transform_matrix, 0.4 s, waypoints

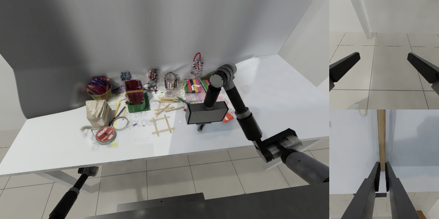R 479 -217 28, 0 0 -100, -1 -100 0, 7. L 654 411 -385, 75 0 -66, 1 -100 1, 82. Base. Head -7 50. Camera 143 -9 611, 63 -7 -77, -12 -99 0
right matrix: 1.000 -0.009 0.002 0.479 -0.009 -1.000 0.003 -0.217 0.002 -0.003 -1.000 0.028; gripper: 0.007
left matrix: 0.660 0.005 0.752 0.654 0.012 -1.000 -0.004 0.411 0.751 0.011 -0.660 -0.385; gripper: 0.082
base: 0.000 0.000 0.000
head: -0.121 0.871

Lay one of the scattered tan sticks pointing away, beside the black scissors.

right matrix: 1.000 -0.003 0.002 0.478 -0.003 -1.000 0.004 -0.219 0.002 -0.004 -1.000 0.022; gripper: 0.000
left matrix: 0.660 0.007 0.751 0.654 0.013 -1.000 -0.002 0.411 0.751 0.011 -0.660 -0.385
